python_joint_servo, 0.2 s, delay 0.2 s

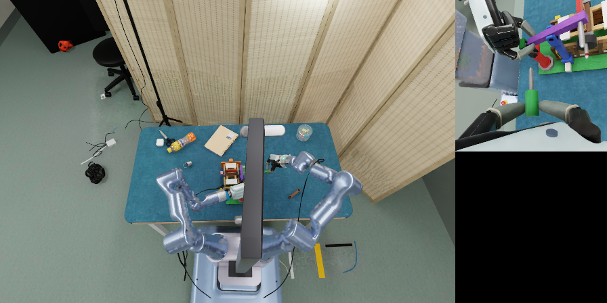R joints 65 -37 31 -104 96 31 249, 381 -163 240, -45 49 -74, 87 6 -49, 15, tips -6 77 131, -4 117 139, -12 86 85, -30 86 81, -49 91 78. L joints -79 -83 13 -109 73 66 87, 336 -27 161, 71 -9 -70, -4 -100 9, 13, tips -8 76 132, -6 115 139, 5 86 85, 23 87 81, 41 93 78. Camera -154 43 1403, 49 1 -87, -1 -100 -1
right.servo_j([1.139, -0.651, 0.540, -1.810, 1.670, 0.540, 4.347])
right.gripper.move(0.015)
right.move_thumb(-0.006, 0.077, 0.131)
right.move_index(-0.004, 0.117, 0.139)
right.move_middle(-0.012, 0.086, 0.085)
right.move_ring(-0.030, 0.086, 0.081)
right.move_little(-0.049, 0.091, 0.078)
left.servo_j([-1.372, -1.450, 0.233, -1.897, 1.276, 1.152, 1.513])
left.gripper.move(0.013)
left.move_thumb(-0.008, 0.076, 0.132)
left.move_index(-0.006, 0.115, 0.139)
left.move_middle(0.005, 0.086, 0.085)
left.move_ring(0.023, 0.087, 0.081)
left.move_little(0.041, 0.093, 0.078)

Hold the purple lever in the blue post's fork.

right.servo_j([1.196, -0.761, 0.605, -1.617, 1.946, 0.735, 4.243])
right.gripper.move(0.000)
right.move_thumb(-0.006, 0.077, 0.132)
right.move_index(-0.004, 0.117, 0.138)
left.gripper.move(0.000)
